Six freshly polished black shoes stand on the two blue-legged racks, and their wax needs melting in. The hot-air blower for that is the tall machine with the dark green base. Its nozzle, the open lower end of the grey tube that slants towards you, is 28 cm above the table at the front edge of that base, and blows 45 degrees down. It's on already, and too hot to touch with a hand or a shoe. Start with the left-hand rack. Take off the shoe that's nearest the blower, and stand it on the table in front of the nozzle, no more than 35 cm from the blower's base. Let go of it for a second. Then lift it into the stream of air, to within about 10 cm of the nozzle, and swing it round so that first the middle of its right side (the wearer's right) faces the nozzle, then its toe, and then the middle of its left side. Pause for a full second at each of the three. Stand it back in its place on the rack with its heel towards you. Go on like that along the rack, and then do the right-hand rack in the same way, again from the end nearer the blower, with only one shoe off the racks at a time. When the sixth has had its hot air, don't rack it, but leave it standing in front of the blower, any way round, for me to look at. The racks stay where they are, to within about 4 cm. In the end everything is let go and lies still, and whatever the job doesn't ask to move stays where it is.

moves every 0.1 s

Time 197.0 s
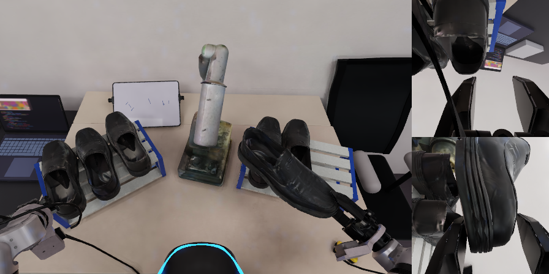C553 R571638309434500575498400498044e574624251 L399645306455568559418495443034e421630244

R470515481491483493490
R471521485491483493490
R471530492491482493490
R472534496492482493490
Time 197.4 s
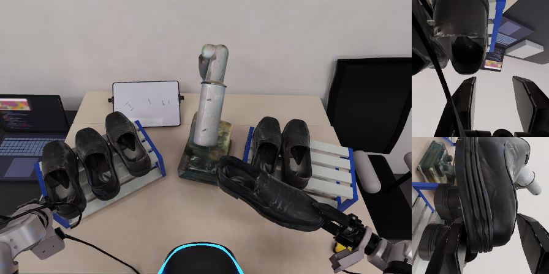C553 R562645305421513561489401506044e574623251 L399645306455568559418495443034e421630244

R480525498494487496490
R482525504496489498490
R480527510498489500490
R480527511499489500490
